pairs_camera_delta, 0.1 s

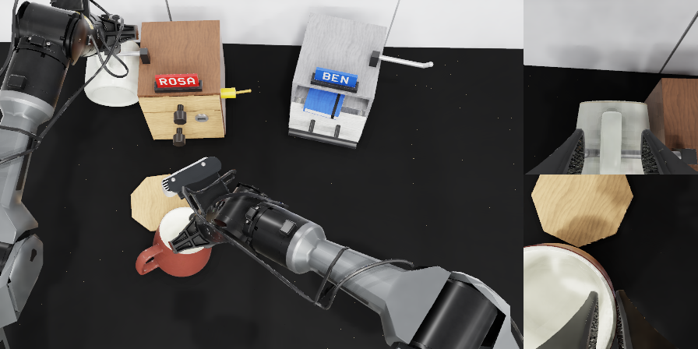R -86 74 851, -31 11 94, 82 -46 33, 10. L -248 -210 831, -5 -24 97, 100 -6 4, 38. Camera 884, 0 -40 -92

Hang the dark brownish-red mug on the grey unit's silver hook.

R: position x=+26 y=-10 z=-25 rotation rx=-2.1 ry=-7.1 rz=+13.5 grip=-10 | L: position x=+0 y=+0 z=+0 grip=+1
